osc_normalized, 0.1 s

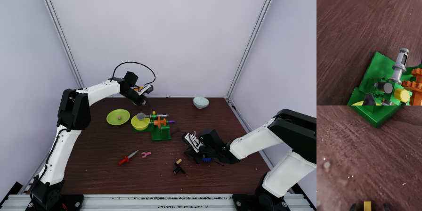R 240 -155 14, 45 54 -71, 77 -64 0, 28. L 477 58 137, 16 -69 -71, -82 -49 29, 0. Camera -171 6 665, 77 -1 -63, 0 -100 1

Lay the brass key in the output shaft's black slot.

[0.000, 0.000, 0.000, 0.000, 0.000, 0.000, 1.00, 0.000, 0.000, 0.000, 0.000, 0.000, 0.000, 1.00]
